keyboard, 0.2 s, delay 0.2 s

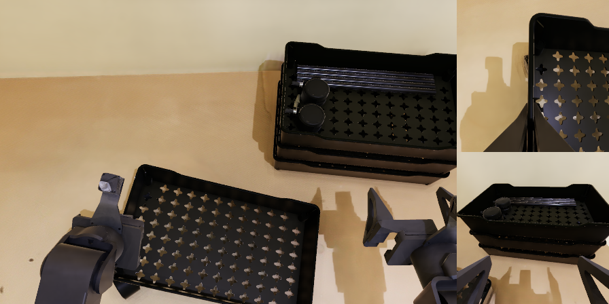R 251 506 171, -3 32 95, 100 4 2, 99. L -177 604 162, 8 81 59, 98 4 -19, 4. Camera 692, -1 90 43, 100 1 0

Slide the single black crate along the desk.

L> a13 w13 e2 x4
